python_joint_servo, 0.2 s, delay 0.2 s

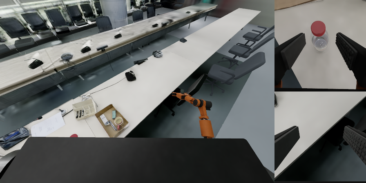R joints 112 -78 -85 -77 17 52 -8, 625 -396 298, 76 1 -65, -2 -100 -3, 73. L joints -35 -87 42 -108 -7 55 -70, -141 844 244, -10 56 -82, 98 18 0, 54. Torso joints 240. Base. Camera 58 -1 1043, 61 0 -79, 1 -100 0
right.servo_j([1.958, -1.354, -1.489, -1.348, 0.302, 0.905, -0.132])
right.gripper.move(0.073)
left.servo_j([-0.615, -1.513, 0.735, -1.892, -0.120, 0.958, -1.224])
left.gripper.move(0.054)
torso.move(0.240)
base.move(0.000, 0.000, 0.000)

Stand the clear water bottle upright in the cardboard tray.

left.servo_j([-0.624, -1.463, 0.730, -1.777, -0.150, 0.887, -1.216])
left.gripper.move(0.056)
